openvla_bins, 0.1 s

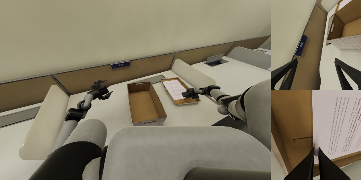R 528 69 772, -4 46 89, -17 -88 45, 9. L -195 -24 545, 53 -45 72, 40 88 26, 84. Base. Camera 642, 0 -69 -72

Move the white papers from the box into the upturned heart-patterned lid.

126 130 129 127 127 128 0 128 128 128 128 128 128 239 128 128 128
